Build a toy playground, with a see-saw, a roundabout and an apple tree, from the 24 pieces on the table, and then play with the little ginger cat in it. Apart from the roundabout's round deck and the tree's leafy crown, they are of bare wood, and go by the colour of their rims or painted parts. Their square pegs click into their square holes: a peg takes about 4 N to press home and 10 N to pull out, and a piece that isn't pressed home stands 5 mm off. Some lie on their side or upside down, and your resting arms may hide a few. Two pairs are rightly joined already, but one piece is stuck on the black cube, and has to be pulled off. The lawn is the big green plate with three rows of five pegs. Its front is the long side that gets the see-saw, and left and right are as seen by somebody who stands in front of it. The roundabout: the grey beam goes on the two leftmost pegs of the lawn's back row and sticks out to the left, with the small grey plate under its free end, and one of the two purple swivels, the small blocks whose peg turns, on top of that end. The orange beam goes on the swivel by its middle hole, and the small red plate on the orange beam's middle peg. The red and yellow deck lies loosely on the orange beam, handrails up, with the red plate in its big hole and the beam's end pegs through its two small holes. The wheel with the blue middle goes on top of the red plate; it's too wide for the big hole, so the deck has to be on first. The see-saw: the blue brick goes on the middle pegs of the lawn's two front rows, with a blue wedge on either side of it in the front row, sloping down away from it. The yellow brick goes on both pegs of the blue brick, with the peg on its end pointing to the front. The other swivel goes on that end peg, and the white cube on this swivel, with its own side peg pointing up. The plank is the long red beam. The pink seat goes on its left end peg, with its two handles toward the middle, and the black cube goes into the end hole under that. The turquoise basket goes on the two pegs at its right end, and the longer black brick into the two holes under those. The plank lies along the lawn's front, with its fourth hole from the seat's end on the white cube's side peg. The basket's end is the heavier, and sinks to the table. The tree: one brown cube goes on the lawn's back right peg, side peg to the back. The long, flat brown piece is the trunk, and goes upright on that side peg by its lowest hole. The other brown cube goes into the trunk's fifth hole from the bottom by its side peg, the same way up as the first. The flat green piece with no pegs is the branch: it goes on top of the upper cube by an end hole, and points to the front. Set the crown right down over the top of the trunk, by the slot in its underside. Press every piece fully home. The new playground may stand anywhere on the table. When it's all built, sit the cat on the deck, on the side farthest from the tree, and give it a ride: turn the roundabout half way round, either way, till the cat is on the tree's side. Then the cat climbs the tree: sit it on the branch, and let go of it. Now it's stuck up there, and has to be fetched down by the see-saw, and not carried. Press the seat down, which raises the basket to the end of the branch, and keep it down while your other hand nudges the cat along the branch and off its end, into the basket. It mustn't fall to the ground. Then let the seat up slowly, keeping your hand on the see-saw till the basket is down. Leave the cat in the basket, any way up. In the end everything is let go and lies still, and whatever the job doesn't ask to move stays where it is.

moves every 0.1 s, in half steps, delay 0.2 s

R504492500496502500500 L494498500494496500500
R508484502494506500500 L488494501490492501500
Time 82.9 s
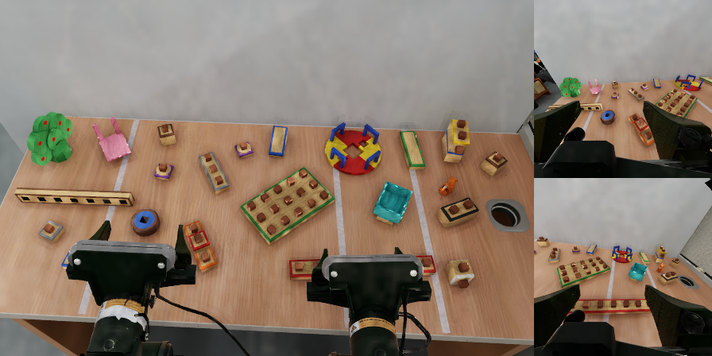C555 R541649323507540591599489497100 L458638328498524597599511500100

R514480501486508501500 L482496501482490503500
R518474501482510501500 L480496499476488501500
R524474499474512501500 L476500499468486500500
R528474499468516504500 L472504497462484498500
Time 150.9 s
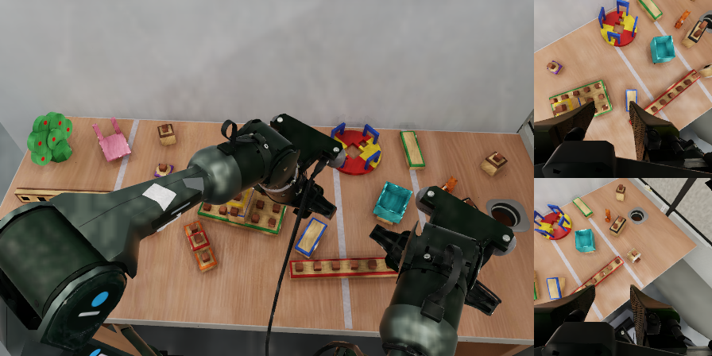C555 R563642312528589536578501437052 L517649346522593531582500442054

R498504494 L525544483490498507500
R498504494 L521540485492500506500
R496504496 L516528491496500504500
R496504496 L514522495496502504500
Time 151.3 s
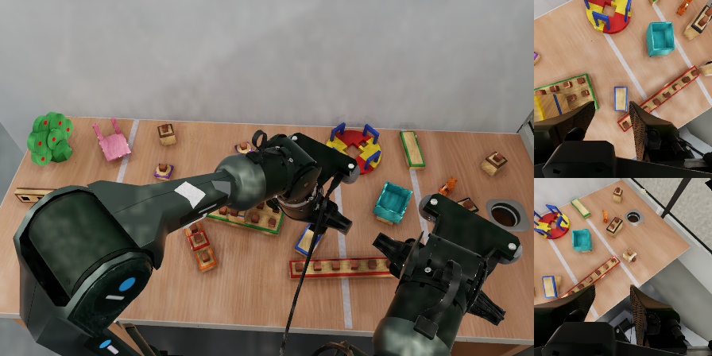C555 R563642310529589536578500438052 L521656343519595525583498445054

R496504496 L510520497
L510522497498502504500
L510520497498502504500
L510522497496502504500
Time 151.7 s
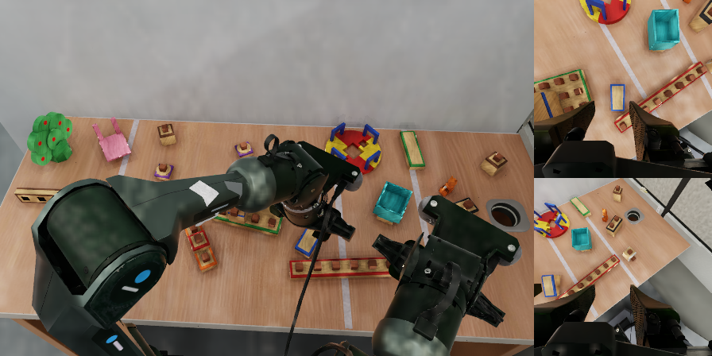C555 R563642310529589535578499438052 L522659342517596523583498445054

L510522497498502506500
L510516499
L510508501
L508502504
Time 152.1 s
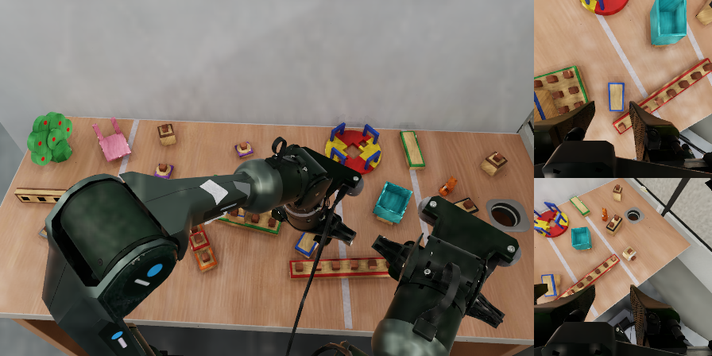C555 R563642310529589535578499438052 L522662341514597521584499445054

L506500504
L506500504
L506502504
L506502504
L504502502
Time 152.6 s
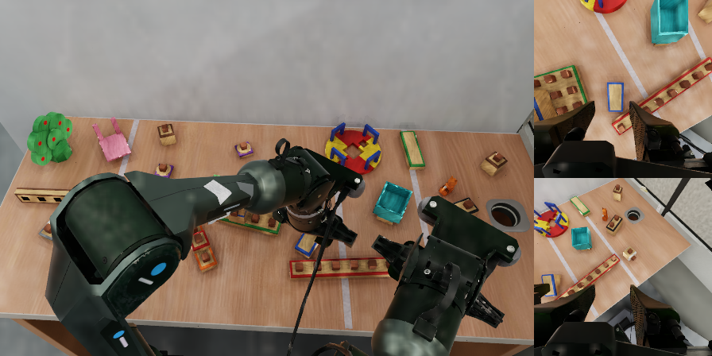C555 R562642310529589535578500438052 L522662341514597521584500445054

hold
hold
hold
hold
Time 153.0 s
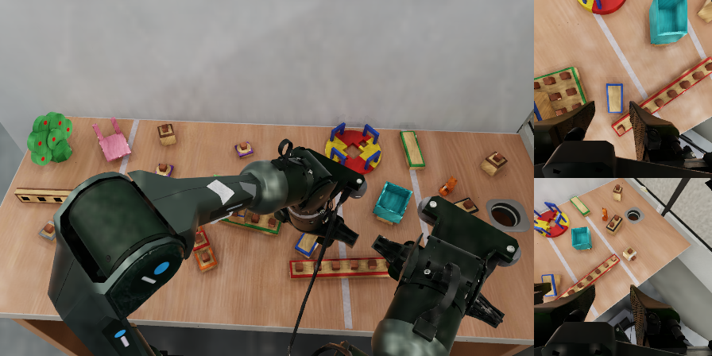C555 R562642310529589535578500438052 L523663341514597522583500444054

L504514502
L506526504
L506530504
L502530504
L498528502
L496526500
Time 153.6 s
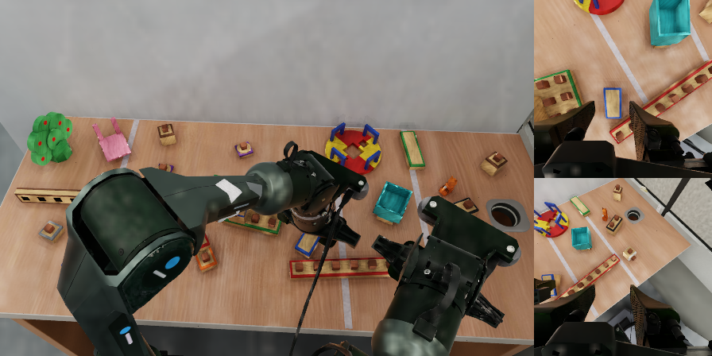C555 R562642310529589535578500438052 L525666342515596522583500444054

L496524500
L494518500
L494518500
L494520502498498500500
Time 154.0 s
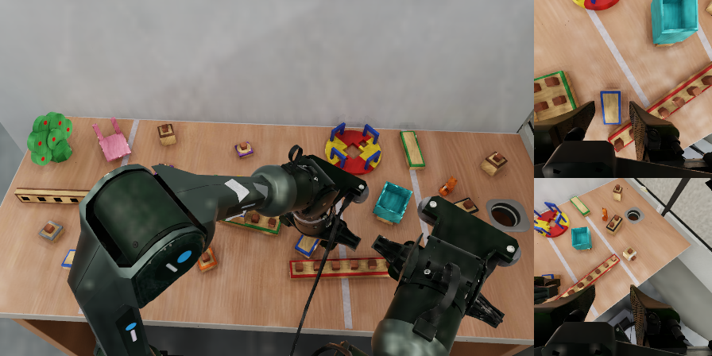C555 R562642310529589535578500438052 L525669343515596522583500444054

L492518502
L492514500
L490510499
L490508499498498502460
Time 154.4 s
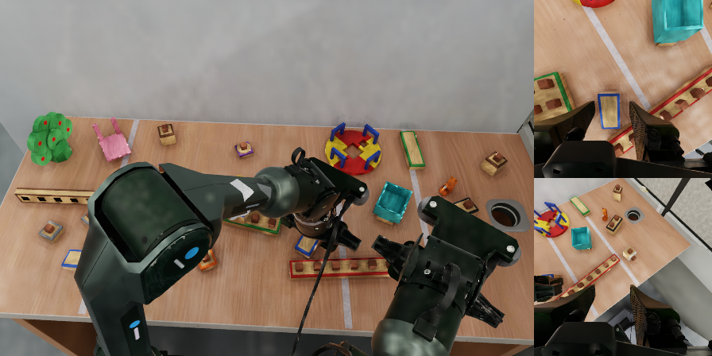C555 R562642310529589535578500438052 L526671343515596522583500444054

L490506497498498502460
L490506497498498502460
L490506499498498502470
L490506499498498502470
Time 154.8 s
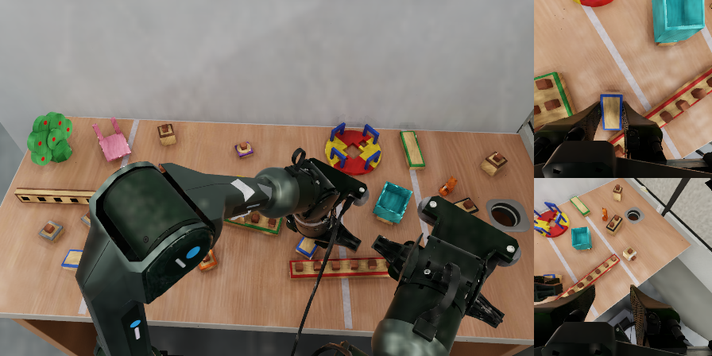C555 R562642310529589535578500438052 L526671343516596522583500444031

L490504499498498502470
L492504498
L492504498
L492504498
L492504498
L494504498
L496504496
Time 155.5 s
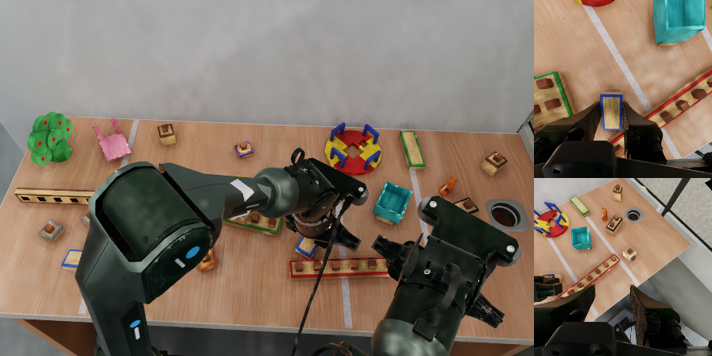C555 R562642310529589535578500438052 L526671343516596522583499445031

L496504496
L496504496
L496504496
L496502498
L496502498
hold
L498482498
L498462500500500498490
L502442502506502494490
L513422509513502485490
L521392517523506475490
L521372523528508470490
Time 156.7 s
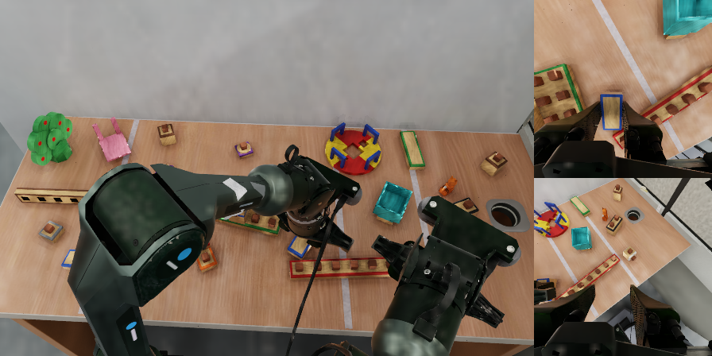C555 R562642310529589535578500438052 L522668342513597521584501445031

L509370524529512474490
L501378524529516478490
L489392525525520487490
L481402527526524491490
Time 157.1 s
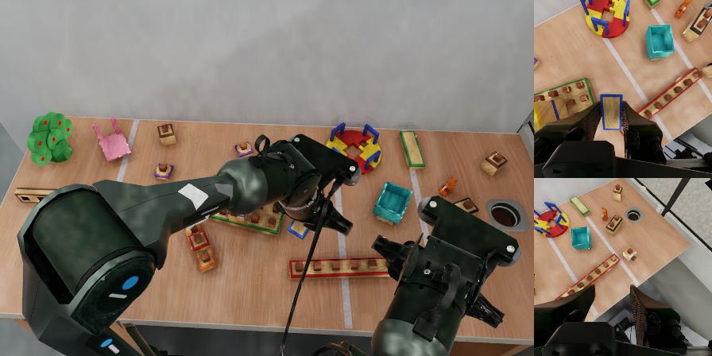C555 R562642310529589535578500438052 L520652345523592532581500441031

L470414530524530499490
L462418534526534505490
L456426534524540509490
L454432534525542513490
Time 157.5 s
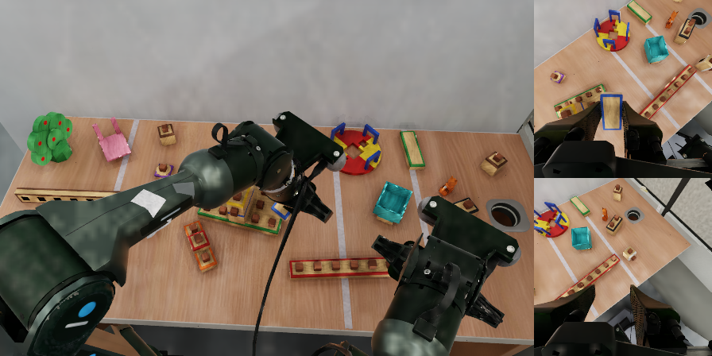C555 R562642310529589535578500438052 L512643349526590536572507431031

L454440530523544513490
L453444528521544515490
L455448526519544515490
L457452526517546515490
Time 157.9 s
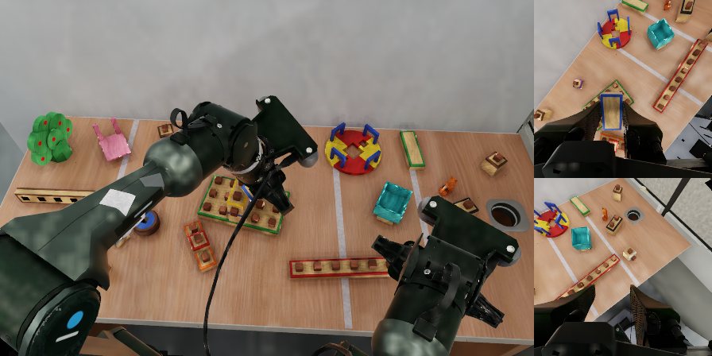C555 R562642310529589535578500438052 L501639353524590536553519417031

L459458524517546513490
L461462522515548513490
L463468520513548511490
L463470520513548511490
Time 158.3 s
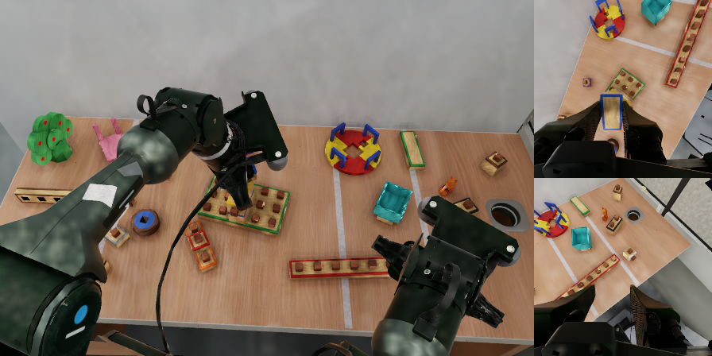C555 R562642310529589535578500438052 L491638355522592532528525407031

L467482520509548510490
L469492520504548508490
L477504519500544506490
L483512519498540504490
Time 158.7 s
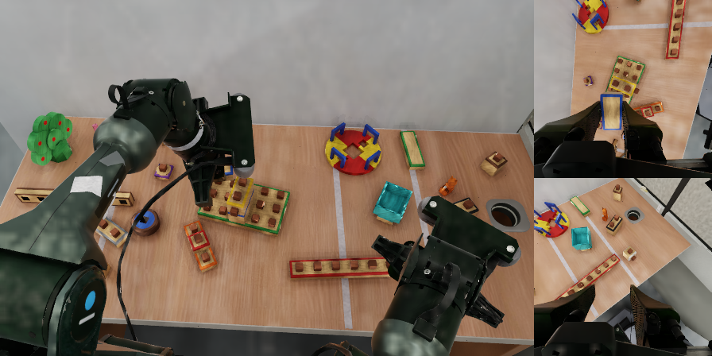C555 R562642310529589535578500438052 L482639356522594525502526403031

L493526516494534500490
L499538516488528499490
L507538516488522497490
L511534515488516497490
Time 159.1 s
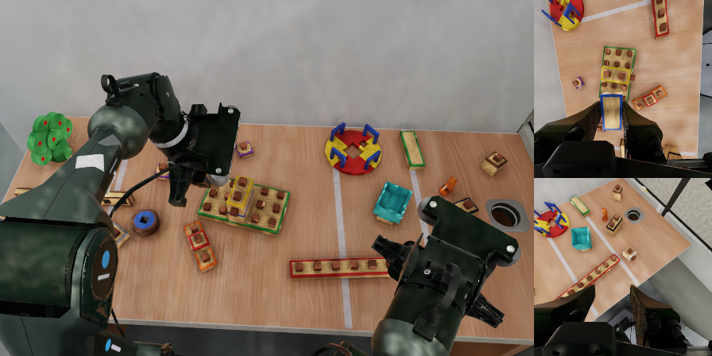C555 R562642310529589535578500438052 L478646357523596513483517403031

L515522515494510496490
L515516515496508496490
L517512515496506496490
L517512513496506496490
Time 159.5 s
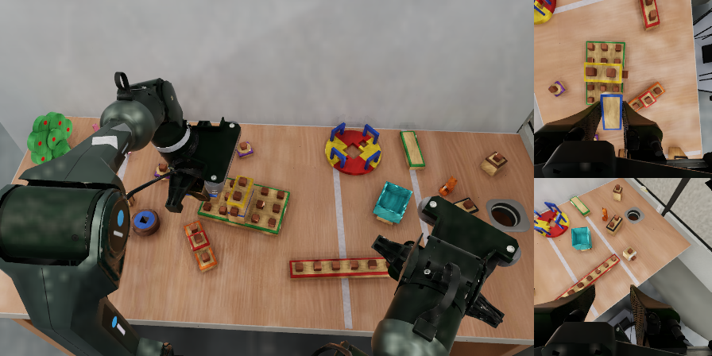C555 R562642310529589535578500438052 L478655356524597501477507403031

L517502515
L517498515502504496490
L517498517502504496490
L517500515
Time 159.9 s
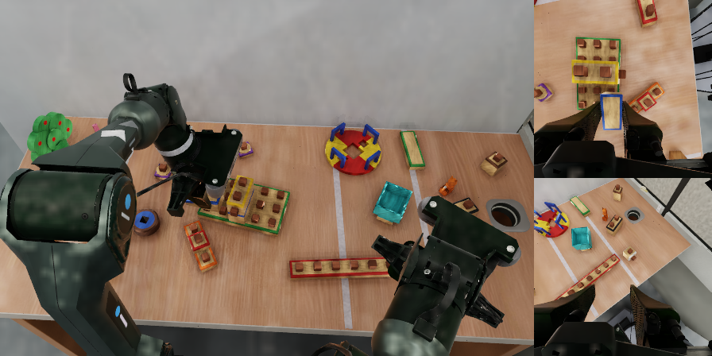C555 R562642310529589535578500438052 L478659355524597495475501403031

L517494517504504496490
L517494517504504496490
L517496515502504496490
L517498515
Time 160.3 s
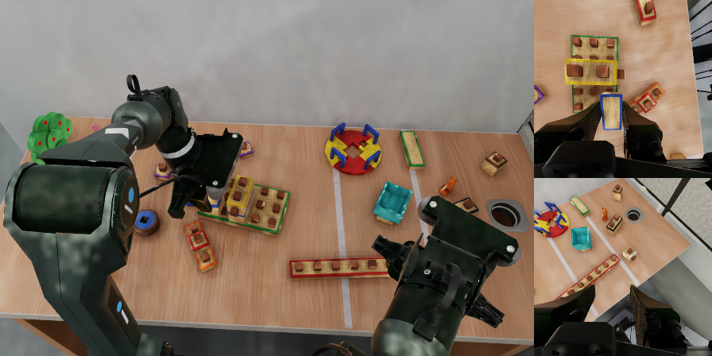C555 R562642310529589535578500438052 L478661354524597492474498403031

L517496515502502496490
L517492517504502496490
L517488519506502496490
L517484519508502496490
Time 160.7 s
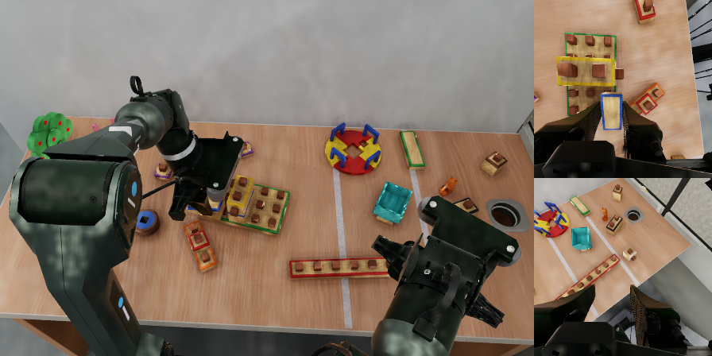C555 R562642310529589535578500438052 L478664354524596489474495404031

L515482519508502496490
L515482519508502498490
L515482519508502498490
L513486515508502498490
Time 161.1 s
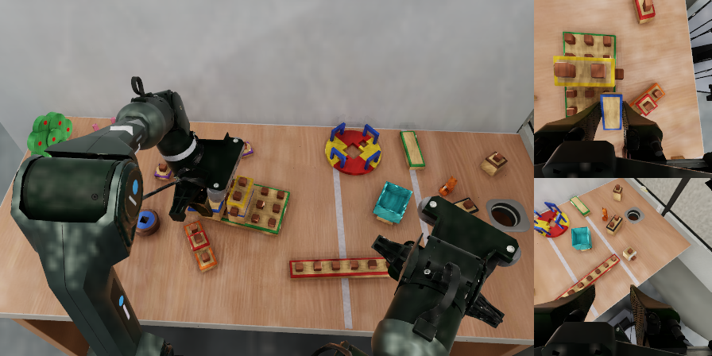C555 R562642310529589535578500438052 L478664354524596489474496404031

L511490509
L506494506
L504494504
L502496504
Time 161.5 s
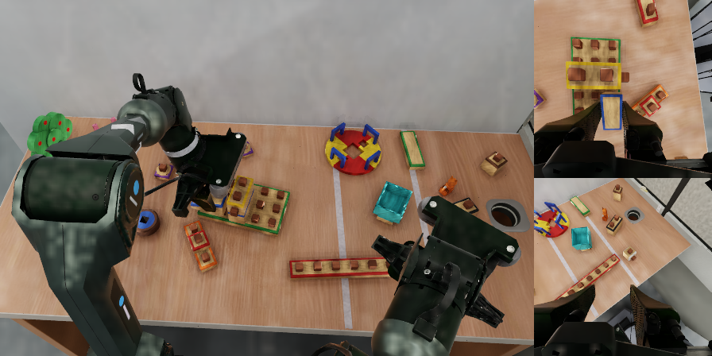C555 R562642310529589535578500438052 L480662356525596491473498404031

L500496502
hold
hold
hold
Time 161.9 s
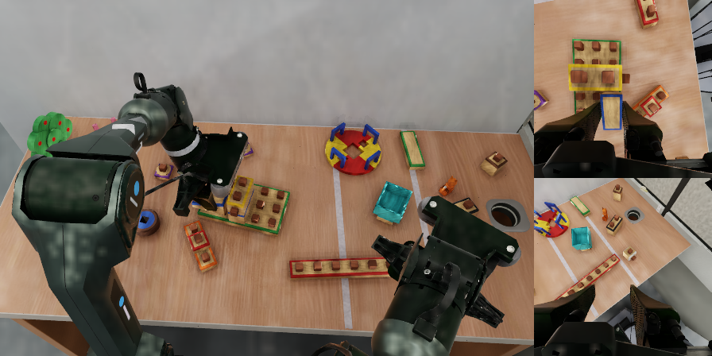C555 R562642310529589535578500438052 L480662356525596491473499404031

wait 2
L502504502
L504506504500498502490
L508510502
L510512499
L506512500
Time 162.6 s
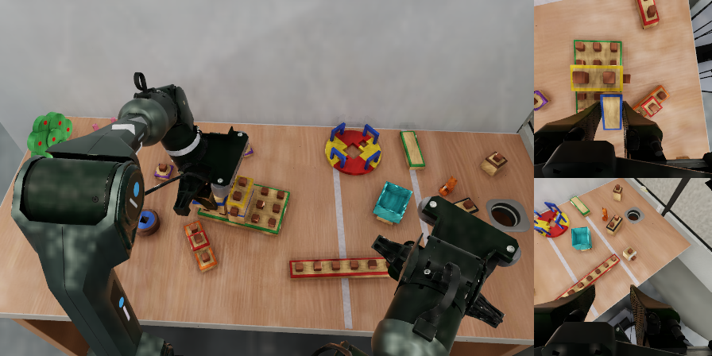C555 R562642310529589535578500438052 L481662356525596492472500404031

L502512498
L500512496
L500512494
L498512494
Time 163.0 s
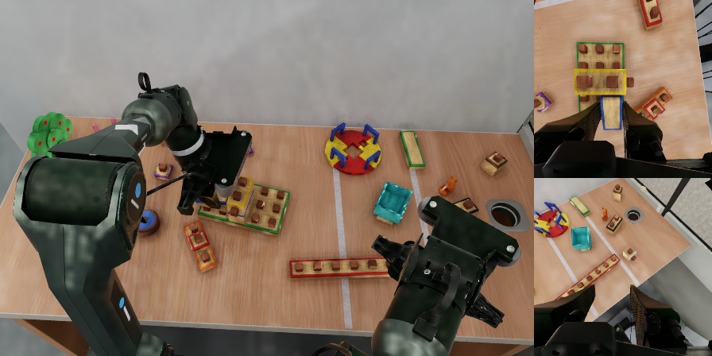C555 R562642310529589535578500438052 L482662357525597494473501404031

L498510494
L498506496
L498504498
hold
hold
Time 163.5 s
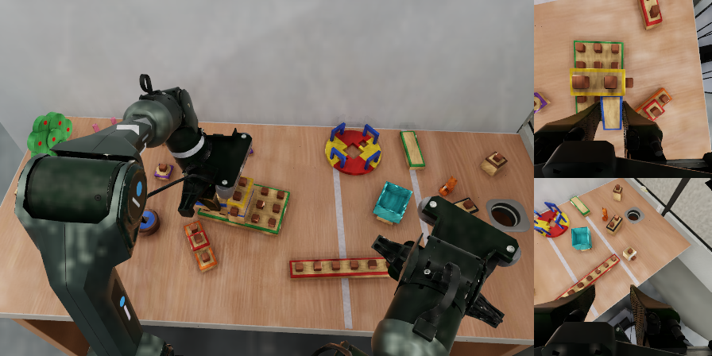C555 R562642310529589535578500438052 L482663356525597492473499404031

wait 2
L498502498
L498506496
L498506496
L498502498
L498502500
L498504502
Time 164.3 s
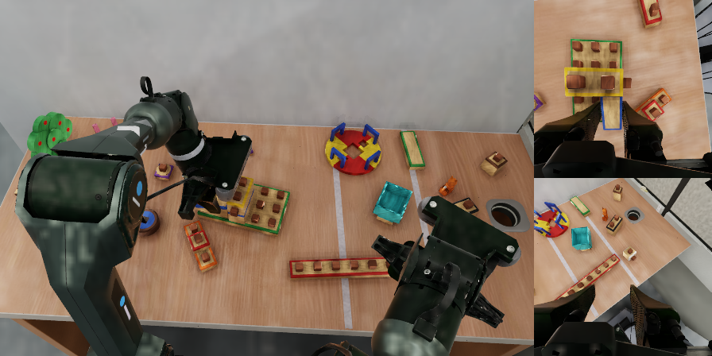C555 R562642310529589535578500438052 L482664356525597492474499404031

L498506502
L500508502
L500512500
L500516500
